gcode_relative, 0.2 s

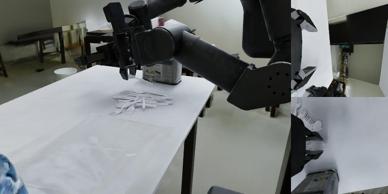R 476 -66 68, 0 -11 -99, -25 -96 11, 36. L 454 213 201, 94 -17 -30, -17 -99 1, 107. Camera -50 860 392, 40 -84 -37, -90 -44 0

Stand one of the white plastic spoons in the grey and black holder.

T1 G91 G1 X1.0 Y-0.2 Z1.8 A0.0 B0.0 C0.0 S23.4
